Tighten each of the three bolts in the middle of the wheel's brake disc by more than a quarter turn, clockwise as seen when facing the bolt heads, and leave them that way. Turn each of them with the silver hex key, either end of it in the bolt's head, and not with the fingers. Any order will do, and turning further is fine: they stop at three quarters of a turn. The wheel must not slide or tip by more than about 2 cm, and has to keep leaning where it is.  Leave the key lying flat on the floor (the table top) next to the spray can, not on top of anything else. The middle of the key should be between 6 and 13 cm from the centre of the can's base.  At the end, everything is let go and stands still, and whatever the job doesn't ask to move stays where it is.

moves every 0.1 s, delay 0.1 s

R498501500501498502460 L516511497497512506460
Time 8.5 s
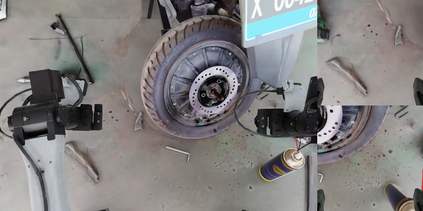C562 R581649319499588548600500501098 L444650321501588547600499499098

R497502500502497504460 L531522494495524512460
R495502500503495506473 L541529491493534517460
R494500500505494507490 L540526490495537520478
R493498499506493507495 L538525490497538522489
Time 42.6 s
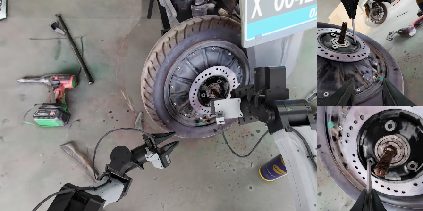C562 R556656339482580557478440577005 L514676315588494546540561432032

R494495509508500505496
R495499505513500506496
R497504501517501507496
R498506500516500508496
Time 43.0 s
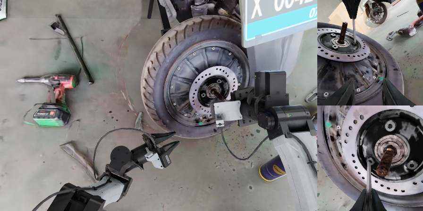C562 R556657338482576562479435573005 L514676315588494546540561432032

R497505501511500508496
R497505501509499508496
R497505501509499508496
R497506501509499507496
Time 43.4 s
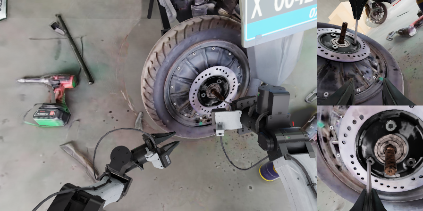C562 R556659336479566572482425564005 L514676315588494546540561432032

R497505501506499506496
R497505501506500506496
R497507501508500507496
R498508500509500508496
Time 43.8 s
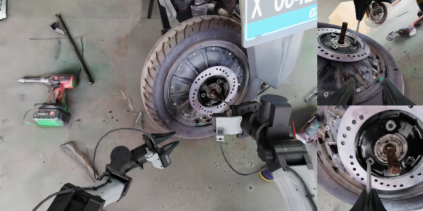C562 R557660335478559577484419557005 L514676315588494546540561432032

R497506500506499507496
R497504501497511523496
R497502502490522540496
R497502502485531555496
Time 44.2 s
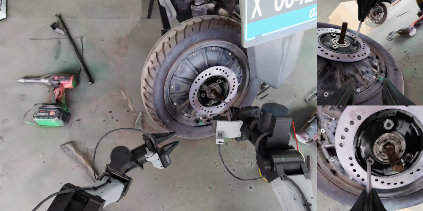C562 R557661334476553581495416554005 L514676315588494546540561432032

R497502503483536562496
R498503502481539565496
R499507502479540567496
R499509502478540568496
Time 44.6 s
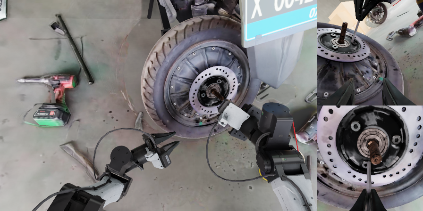C562 R556659335475551582556438555005 L514676315588494546540561432032

R498510503478540568496
R498511503477540568496
R498513503477540568496
R498513503477540568496
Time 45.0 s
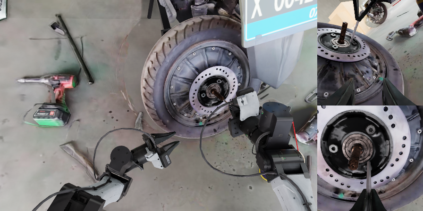C562 R556659336475550583595497530005 L514676315588494546540561432032

R498513503477540568496
R499513501482529549496
R499514501487518531496
R498514502492509516496
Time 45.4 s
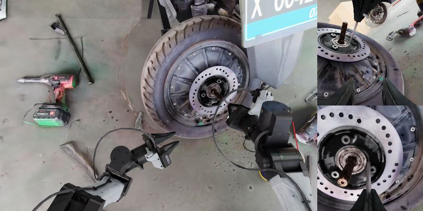C562 R556659337475550583585552494005 L514676315588494546540561432032

R498515504494504509496
R500500500500500500496
R500500500500500500496
hold
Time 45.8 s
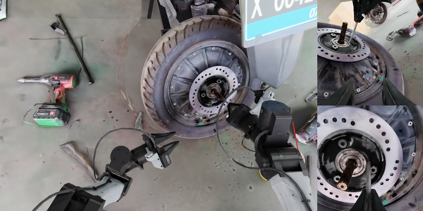C562 R556659337475550583580559489005 L514676315588494546540561432032

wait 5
R501497495
R503494490
R504492488503492490496
R503489489506484480496
R503490493509474465496
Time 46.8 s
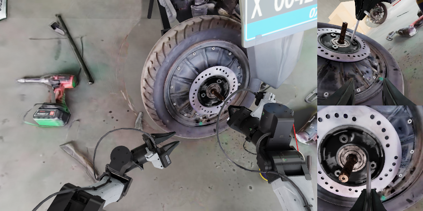C562 R556659334474551582583555492005 L514676315588494546540561432032

R502489496513466455496
R501490498515460448496
R501494499514457444496
R501495500515456443496
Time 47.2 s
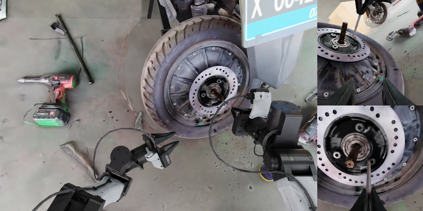C562 R557657332471555578596517524005 L514676315588494546540561432032

R502494500516455443496
R503494499516455443496
R503494500516455442496
R504494500516455442496
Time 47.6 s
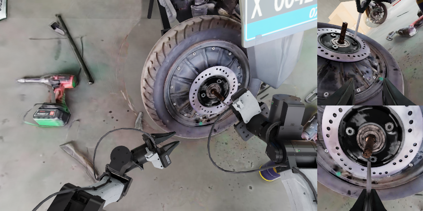C562 R557656331470562573570463561005 L514676315588494546540561432032

R505496500515456441496
R504497502513460446496
R502498503511463451496
R500500506505475466496
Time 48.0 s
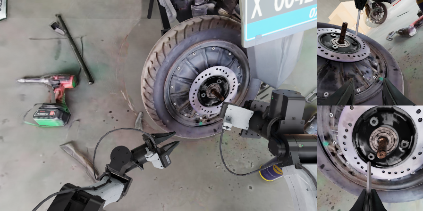C562 R558654331475567570512430571005 L514676315588494546540561432032

R499502508500484479496
R497503510496492489496
R495504511495496494496
R496502507496498497496
